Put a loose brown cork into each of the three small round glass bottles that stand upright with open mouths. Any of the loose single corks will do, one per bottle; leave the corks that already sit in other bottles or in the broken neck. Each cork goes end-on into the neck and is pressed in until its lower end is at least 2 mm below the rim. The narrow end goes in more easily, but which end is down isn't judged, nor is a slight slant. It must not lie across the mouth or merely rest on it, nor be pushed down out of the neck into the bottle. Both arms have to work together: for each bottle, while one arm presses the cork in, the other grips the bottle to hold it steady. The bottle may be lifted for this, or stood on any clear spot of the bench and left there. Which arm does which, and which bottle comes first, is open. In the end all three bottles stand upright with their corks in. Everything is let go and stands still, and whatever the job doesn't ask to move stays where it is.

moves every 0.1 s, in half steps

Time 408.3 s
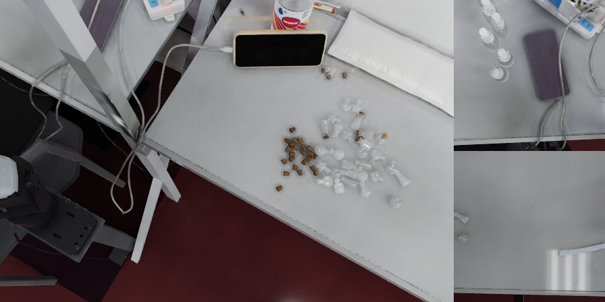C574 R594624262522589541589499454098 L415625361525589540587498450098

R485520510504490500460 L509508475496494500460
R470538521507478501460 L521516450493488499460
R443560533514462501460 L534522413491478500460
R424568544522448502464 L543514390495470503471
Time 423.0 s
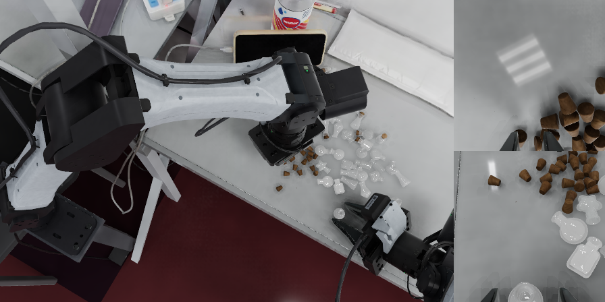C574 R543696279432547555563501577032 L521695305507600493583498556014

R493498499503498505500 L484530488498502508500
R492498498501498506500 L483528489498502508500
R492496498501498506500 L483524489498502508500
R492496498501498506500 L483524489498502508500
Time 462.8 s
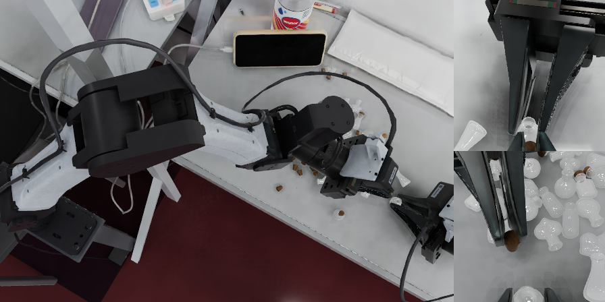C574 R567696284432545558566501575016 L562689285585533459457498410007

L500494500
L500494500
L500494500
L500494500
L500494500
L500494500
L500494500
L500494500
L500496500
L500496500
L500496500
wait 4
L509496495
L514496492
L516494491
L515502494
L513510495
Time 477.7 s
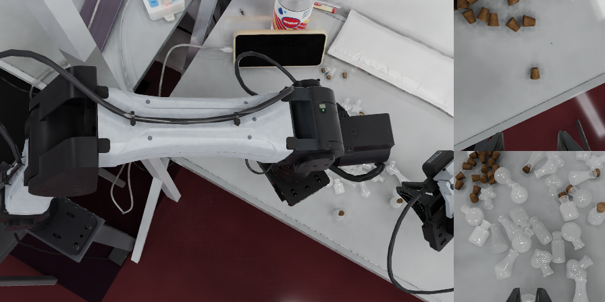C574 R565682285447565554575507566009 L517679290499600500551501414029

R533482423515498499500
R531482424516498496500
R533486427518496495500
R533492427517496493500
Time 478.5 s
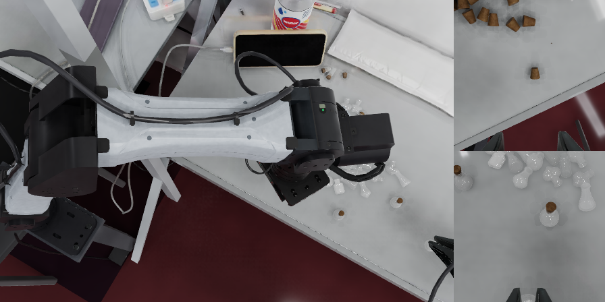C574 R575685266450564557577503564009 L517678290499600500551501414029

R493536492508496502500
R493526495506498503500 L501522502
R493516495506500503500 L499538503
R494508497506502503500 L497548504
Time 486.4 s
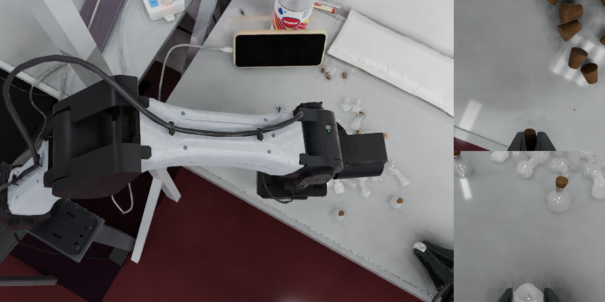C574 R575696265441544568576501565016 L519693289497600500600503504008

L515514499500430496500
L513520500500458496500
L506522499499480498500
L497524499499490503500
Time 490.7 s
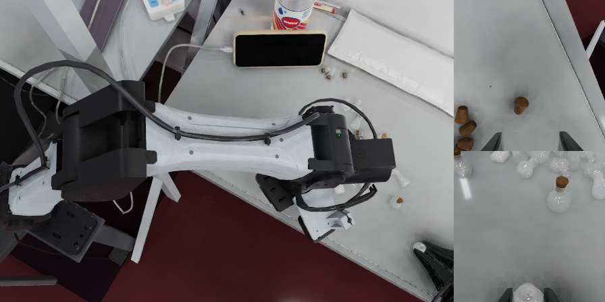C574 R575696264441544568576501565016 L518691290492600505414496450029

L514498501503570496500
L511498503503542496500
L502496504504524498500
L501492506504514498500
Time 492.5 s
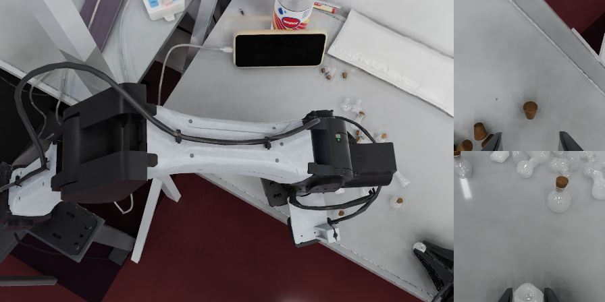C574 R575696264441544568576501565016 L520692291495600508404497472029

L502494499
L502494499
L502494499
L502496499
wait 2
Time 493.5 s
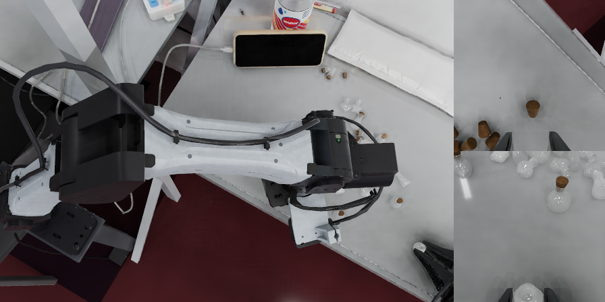C574 R575696264441544568576501565016 L521691290496600508404499473019

L492528489
L486528492
L481532494499504507500
L482534496499502507500
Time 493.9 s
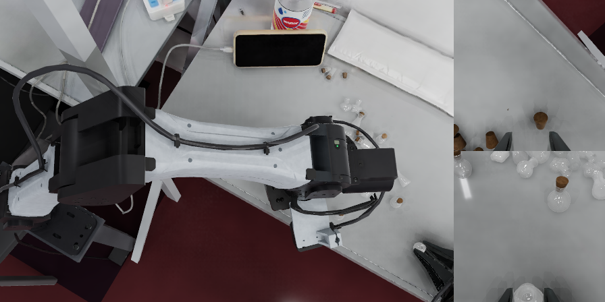C574 R575696264441544568576501565016 L522692289499600508404501474019

L480534497499502507500
L481536499500502509500
L481538499500502509500
L481536499500502509500
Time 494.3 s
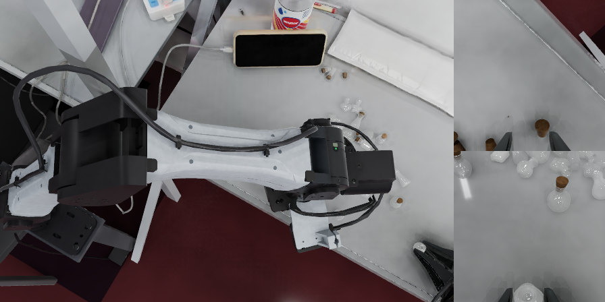C574 R575696264441544568576501565016 L522694289499600508403502474019

L481538499500502509500
L484540500499502510500
L481538499499502510500
L479538500500502512500
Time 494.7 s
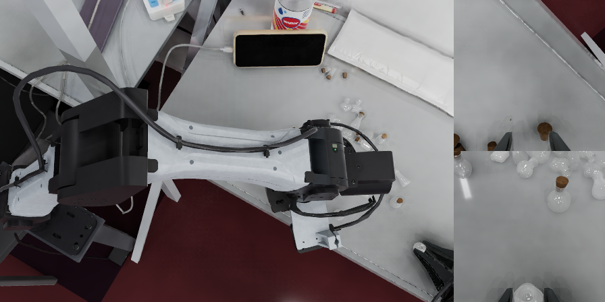C574 R575696264441544568576501565016 L523694289500600508403502474019

L479538500500502512500
L479538500500502512500
L479538500500502512500
L479538500500502512500
L482534501499502510500
L487530500500500509500
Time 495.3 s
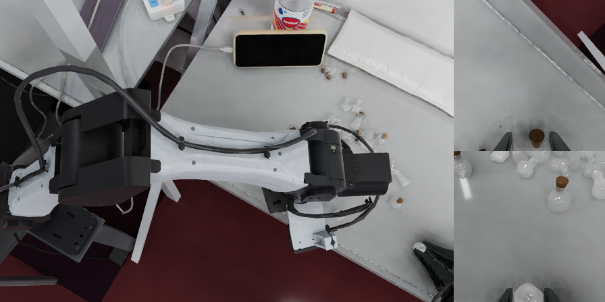C574 R575696264441544568576501565016 L521696289498600508403500475019

L489522501499500507500
L494514501
L498504501
hold
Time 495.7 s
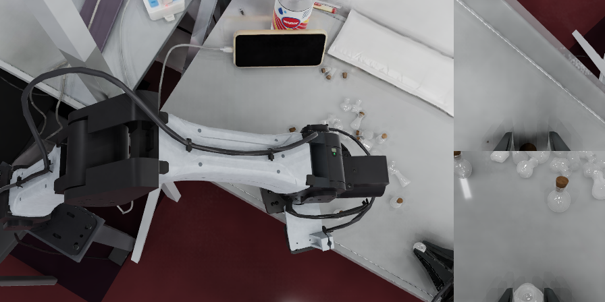C574 R575696264441544568576501565016 L520698289495600508403498475019

hold
L500500500500500500487
L501500502500500500487
hold
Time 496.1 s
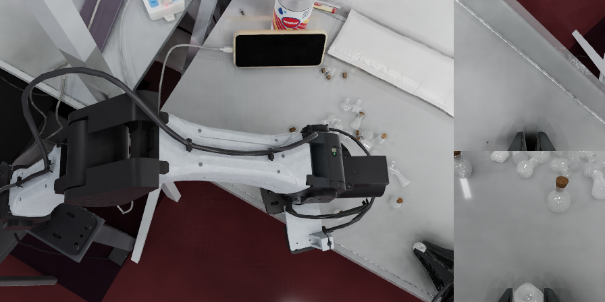C574 R575696264441544568576501565016 L520698289495600508403498475007

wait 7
L506492499501500497500
L512484500500500496500
L512472500
L513460500
L512450500
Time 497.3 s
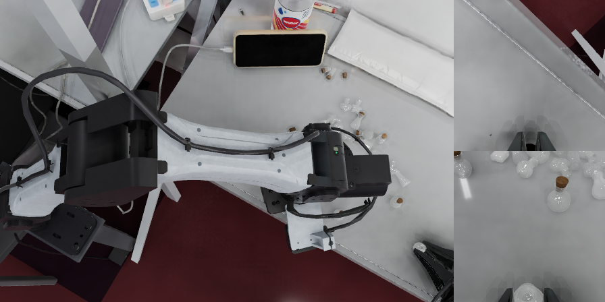C574 R575696264441544568576501565016 L520697289495600508403497475007

L509444500
L509444500
L510442501501500493500
L519430497495496487500
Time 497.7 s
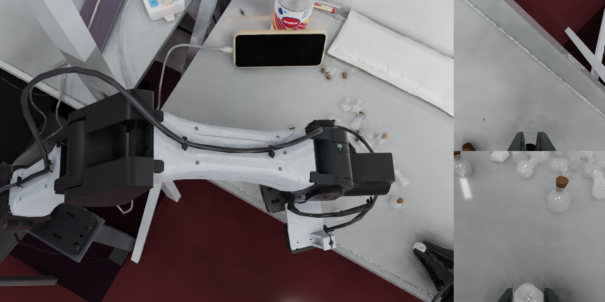C574 R575696264441544568576501565016 L519694289492599508403494475007

L528420494489492481500
L545424482474482469500
L559428475462472459500
L567434473452464453500
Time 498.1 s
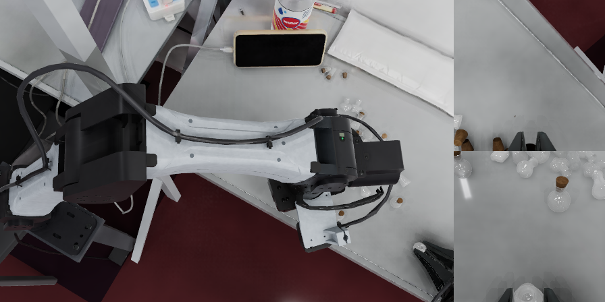C574 R575696264441544568576501565016 L524691287499600501404499471007

L564436467446462452500
L551444461444462455500
L545450457442464461500
L544450455440464462500
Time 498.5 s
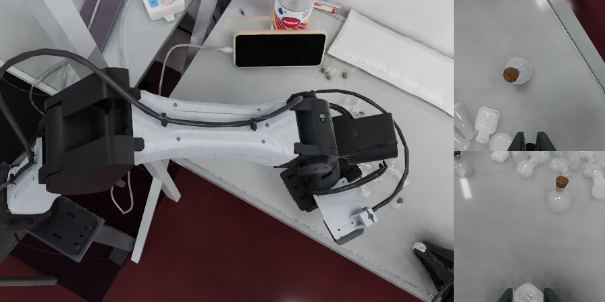C574 R575696264441544568576501565016 L537689283530593478415516451007

L545446457439464463500
L542444459437464464500
L541442462438464466500
L539442463436466466500
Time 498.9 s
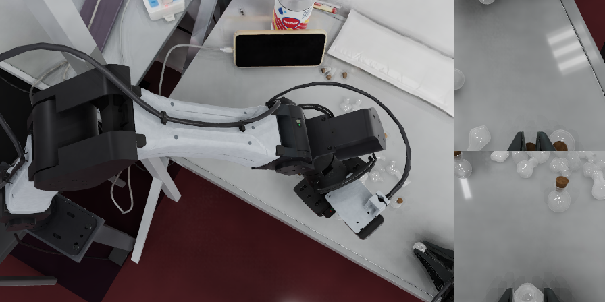C574 R575696264441544568576501565016 L547688279555575464429520432007

L539444463437466468500
L535446465436468471500
L535450465435468472500
L541470462437472477500
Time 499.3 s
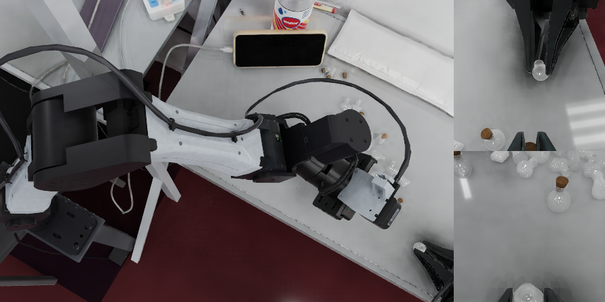C574 R575696264441544568576501565016 L557682277577550460446518418007

L545500457440474485500
L537536455453484501500
L532550462467490511500
L537532475481492508500
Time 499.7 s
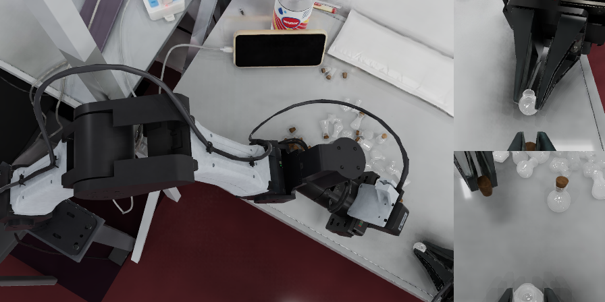C574 R575696264441544568576501565016 L563688270583536458454501411007

L553502480490494499500
L549478485493496492500
L538474486496496493500
L526478490497496495500
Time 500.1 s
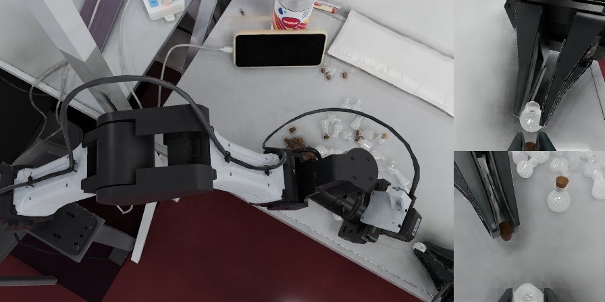C574 R575696264441544568576501565016 L569690268584535458456499410007

L526480488497498495500
L520480491497498495500
L517478493
L513476495
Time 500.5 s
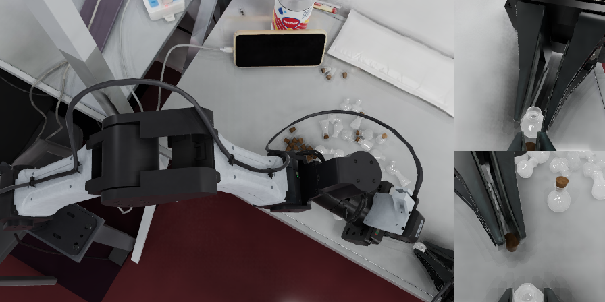C574 R575696264441544568576501565016 L570691267584535459456499410007

L515474494
L515474494
L512474493
L509478495
L505484497
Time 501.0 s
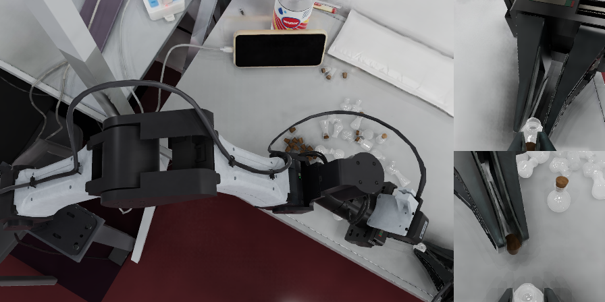C574 R575696264441544568576501565016 L571690267584534459456499410007

L506486499
L503488501
L502492499
L500494500
L500494500
L500494500
L500494500
L500494500
L500494500
L500494500
L500494500
L500494500
L500494500
L500496500
L500496500
L500496500
L500496500
L506496494
L511496492
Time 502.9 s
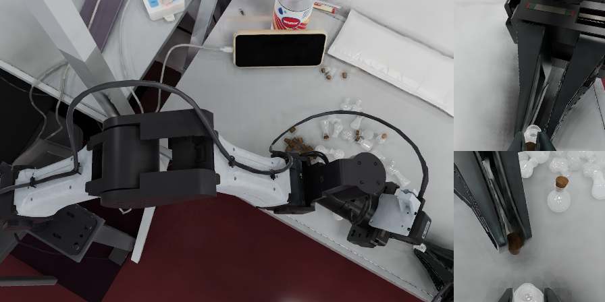C574 R575696264442544568576501565016 L572688266585533458456499410007

L513496491
L515502490
L513512491
L511520494
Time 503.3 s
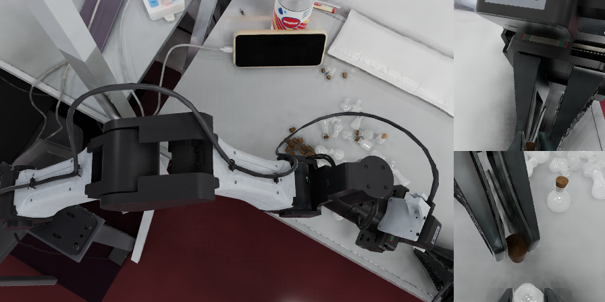C574 R575696264442544568576501565016 L574684264586530458456501410007

L509526495499500507500
L507534496499498510500
L505538497499498510500
L504542495499500510500
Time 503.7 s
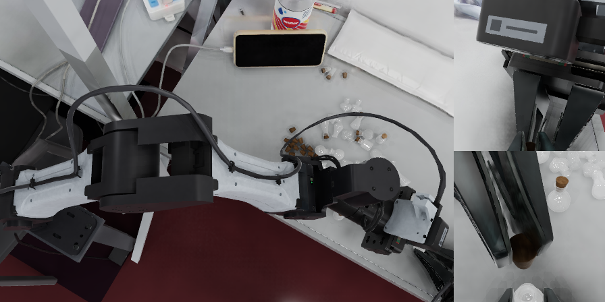C574 R575696264442544568576501565016 L576682264586529458456501410007

L501546497499500510500
L500548500499500510500
L498552501500500512500
L498552501500500512500
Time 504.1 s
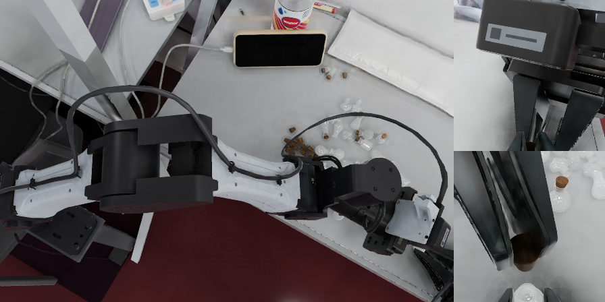C574 R575696264442544568576501565016 L576682263586529458456501410007

L498552501500500512500
L496544500500500509500
L498526501
L498506501
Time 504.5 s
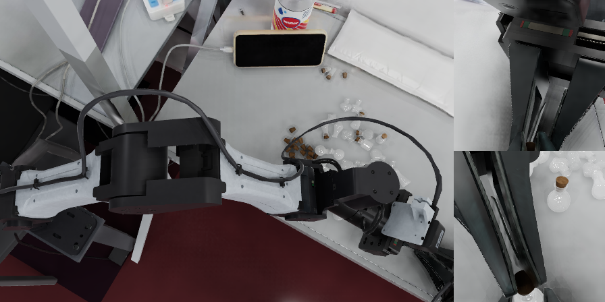C574 R575696264442544568576501565016 L576688263585533458456499410007

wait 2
L500498500506502494500
L500494500515504490500
L500498500513504491500
L500504500511504492500
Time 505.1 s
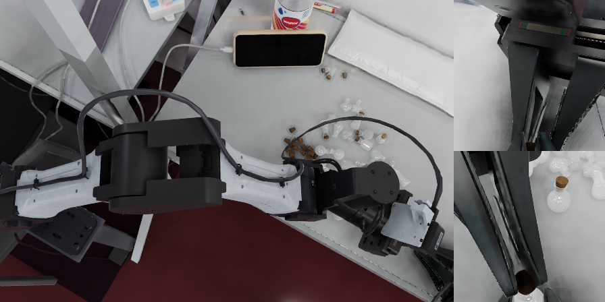C574 R575696264442544568576501565016 L576688263585532458455502411007

L499508498507502496500
L497512499
L497514499
L497514499
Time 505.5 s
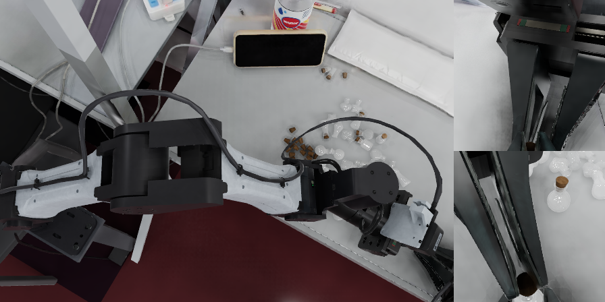C574 R575696264442544568576501565016 L576689264585532458455504411007

L497516499504502500500
L497516499
L497514499
L497514499503502501500
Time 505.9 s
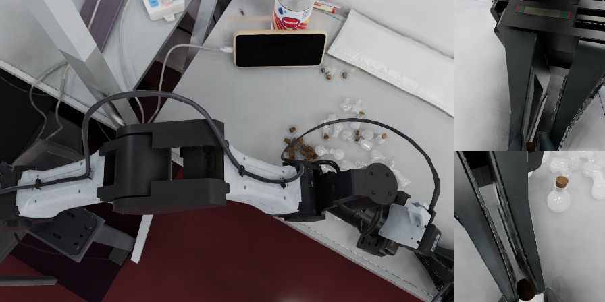C574 R575696264442544568576501565016 L576691264585533458455504411007

L497514499
L497514499
L497516499
L497516499503502501500
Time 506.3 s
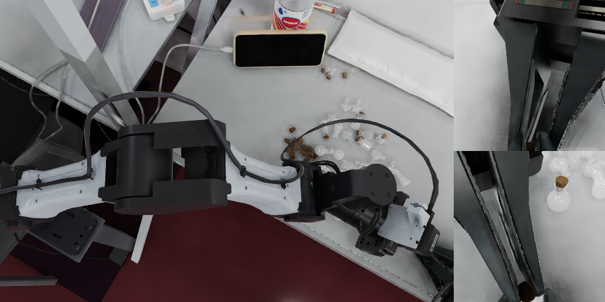C574 R575696264442544568576500565016 L576692264585534459455504411007

L496514500
L497514499
L497514499
L497514499
L497514499
L497514499
L500500500500500500500
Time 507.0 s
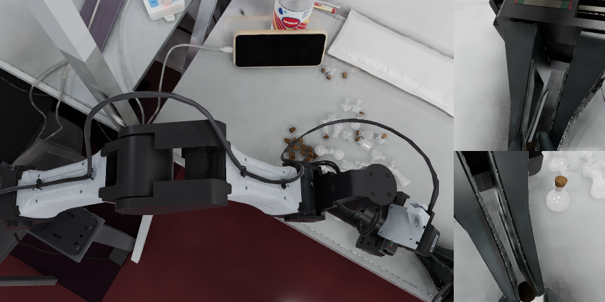C574 R575696264442544568576500565016 L576692264585534459455505411007

hold
hold
hold
L500500500500500500523
L500500500500500500523
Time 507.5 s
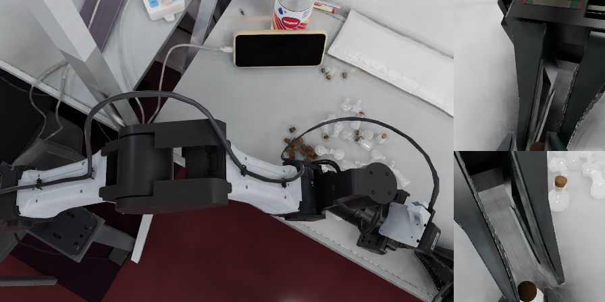C574 R575696264442544568576500565016 L576691265586534461457506410023

L496502493498502501512
L492502481498506501500
L493502483498506501500
L493502483498506501500
R500500500500500500523 L498490483497506499500
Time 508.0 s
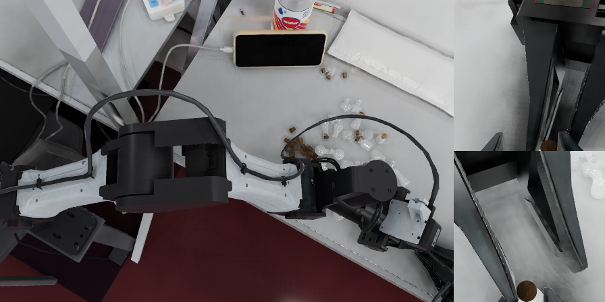C574 R575696264442544568576500565016 L577691266586534462457506410029

R500500500500500500523 L502478483498506496500
R504492503500500500513 L503462489
R507484505502502499500 L506448503
R508468507 L505430504
